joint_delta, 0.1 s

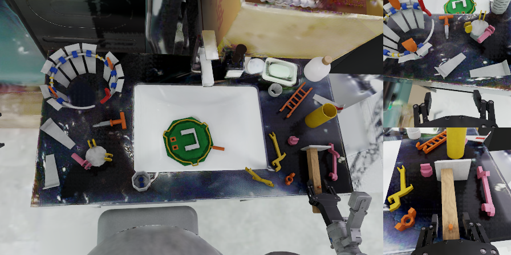R joints 26 111 -113 -109 87 -57 2, 218 -517 37, 88 -4 -47, -4 -100 0, 41. L joints -17 85 23 -83 -41 -5 -79, 368 378 142, 20 -68 -71, -98 -19 -9, 71. Camera 138 10 881, 30 -15 -94, -5 -99 15

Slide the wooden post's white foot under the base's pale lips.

R504489504506499505492499
